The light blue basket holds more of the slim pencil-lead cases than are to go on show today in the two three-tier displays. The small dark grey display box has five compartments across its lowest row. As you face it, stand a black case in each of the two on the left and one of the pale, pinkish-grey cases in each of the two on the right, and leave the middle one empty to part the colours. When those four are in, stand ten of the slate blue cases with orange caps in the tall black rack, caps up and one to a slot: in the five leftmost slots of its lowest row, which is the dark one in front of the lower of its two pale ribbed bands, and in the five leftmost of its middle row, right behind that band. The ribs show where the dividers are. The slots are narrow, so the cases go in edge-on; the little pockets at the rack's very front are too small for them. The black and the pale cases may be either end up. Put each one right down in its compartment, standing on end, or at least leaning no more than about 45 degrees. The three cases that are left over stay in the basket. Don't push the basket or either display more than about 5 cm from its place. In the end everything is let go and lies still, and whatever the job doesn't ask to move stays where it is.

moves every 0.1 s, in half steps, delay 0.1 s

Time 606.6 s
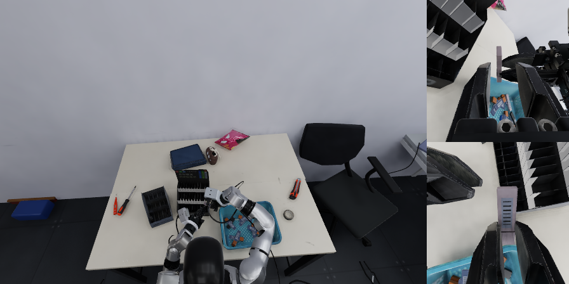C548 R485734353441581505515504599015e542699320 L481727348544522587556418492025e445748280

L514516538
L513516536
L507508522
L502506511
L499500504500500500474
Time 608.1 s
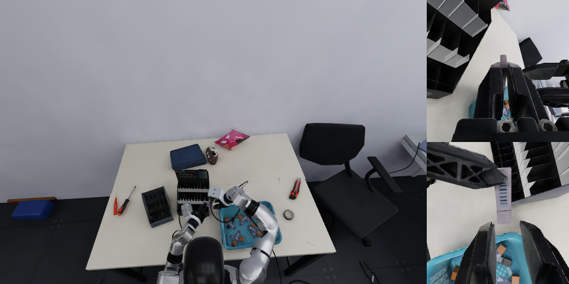C548 R494731352445583509523504597027e548698317 L480731354540526588561421495005e443746282

R620546456484540470500 L396498490503478552496
R623554453482544468500 L374498487503476562496
R620550456482544468500 L368500486502474564496
R622550455481544467500 L362502486500476567496
R629552454479548467500e539494453 L360502486499476569496
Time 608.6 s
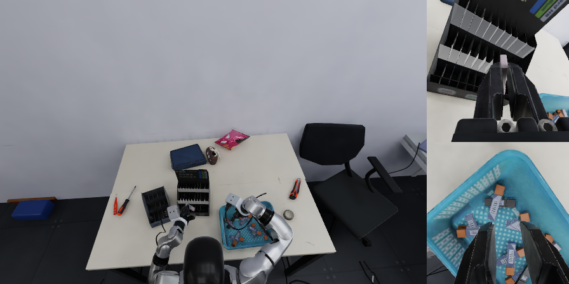C548 R521742344469594512554507584027e559698308 L455732352511536593590456507005e430741280

R631554455478546469500e537488451 L368500488498480565496
R628556450475544472500 L377498490499482559496
R620558455476540476500 L406504500501486543496
R613552459480536479500 L427514507500488529496e477480473
R592540471485528482500 L456530515501492516496e493494484
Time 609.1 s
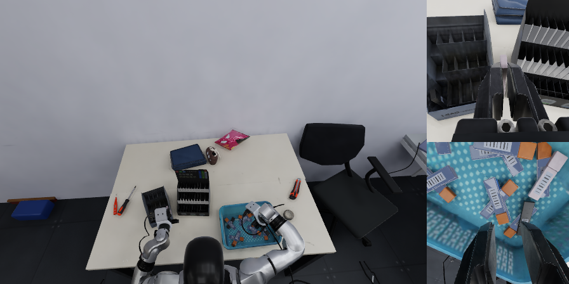C548 R548753334491600503579505562027e565697299 L433735351488538592598493516005e420735274

R573530477489520485500 L473540521502494511496
R542518485494510490500 L486538519501496506496
R527512488495506493500 L484530515501496506496
R514508491e500488498 L486516507501496506496
R512506492e500488500 L487504503
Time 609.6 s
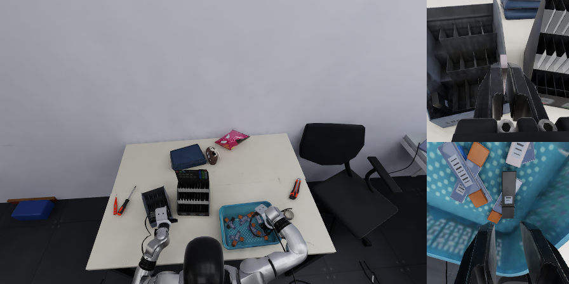C548 R556756333497600502583502556027e567696297 L431742354485537592598497517005e420735272

R509508488494504499500 L488500499
R509510486494504499500 L488498499
R508504493 L488498499
L488498499
L490498500
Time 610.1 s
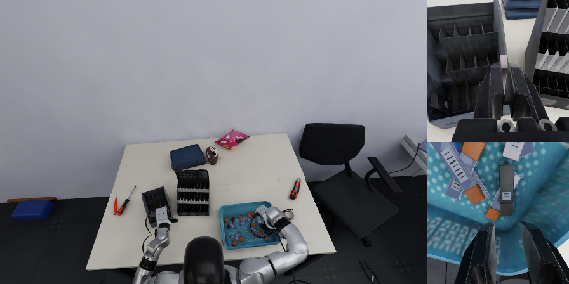C548 R557758331497600499584503554027e567695296 L431742354484537592598498518005e420735272

L492496500
L494498501
hold
hold
hold
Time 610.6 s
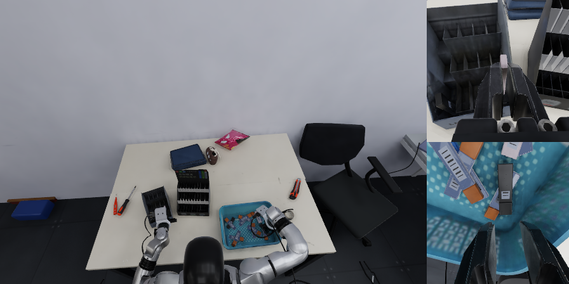C548 R557757331497600499584503554027e567696297 L430742354483536592598498519005e420735272

hold
R500518502 L506502501
R502534502 L510506502500502498495
R500546502 L512516503
R500548502 L510526502
R498540502 L508536502
R500534500 L506538501
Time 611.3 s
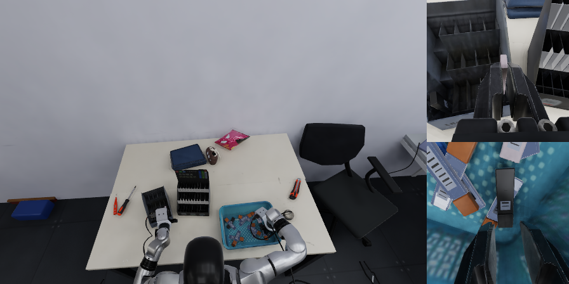C548 R557766332497600499584503554027e566699297 L430745354483536592598498519005e421736271

R500520500 L506536501
R500510498 L506536499
R500504498 L506524499
R498502498 L506512499
R499502496 L506504499
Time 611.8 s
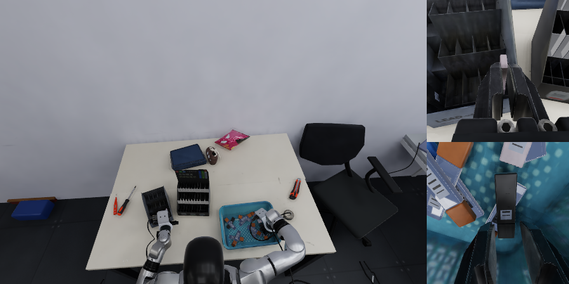C548 R557768332497600500584503554027e566700298 L430751354483536592598498519005e423738270

R499502496 L506502499
R499502496 L506502499
L508502500
L506502499
L506502501
